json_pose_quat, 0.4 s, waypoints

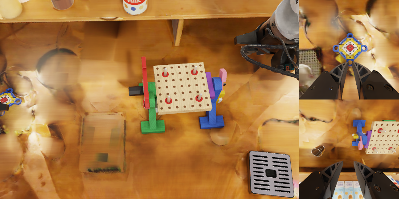R 464 -220 248, 29 3 -96, -5 100 2, 30. L 406 470 47, 24 -1 -97, -5 -100 0, 19. Camera 94 39 784, 42 -1 -91, -4 -100 0
{"right": {"position": [0.464, -0.220, 0.248], "rotation": [0.149, -0.022, 0.989, 0.013], "gripper": 0.030}, "left": {"position": [0.406, 0.470, 0.047], "rotation": [0.003, 0.993, -0.023, 0.119], "gripper": 0.019}}

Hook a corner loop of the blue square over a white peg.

{"right": {"position": [0.463, -0.220, 0.248], "gripper": 0.031}, "left": {"position": [0.466, 0.389, 0.103], "rotation": [0.016, 0.985, -0.071, 0.154], "gripper": 0.000}}
